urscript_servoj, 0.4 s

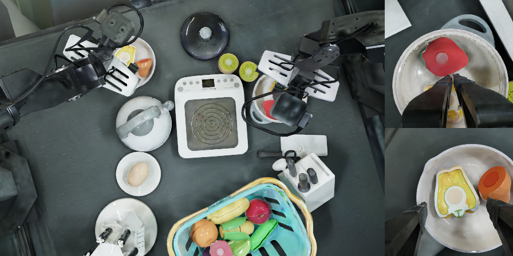R joints 22 6 34 25 25 -36, -191 -102 52, -33 33 -89, 79 62 -6, 56. L joints -16 -12 49 27 46 -84, -10 198 63, 27 -24 -93, -66 -75 0, 0. Camera 17 -2 788, -2 1 -100, 29 96 0
servoj([0.3779, 0.1066, 0.5894, 0.4408, 0.4352, -0.6213]) # right
rq_move(23) # right
servoj([-0.2857, -0.2115, 0.8537, 0.4736, 0.7956, -1.4628]) # left
rq_move(255) # left

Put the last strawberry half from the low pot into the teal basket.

servoj([0.3785, 0.1018, 0.6047, 0.4354, 0.4315, -0.6147]) # right
rq_move(24) # right
servoj([-0.2960, -0.2175, 0.8665, 0.4917, 0.7980, -1.4632]) # left
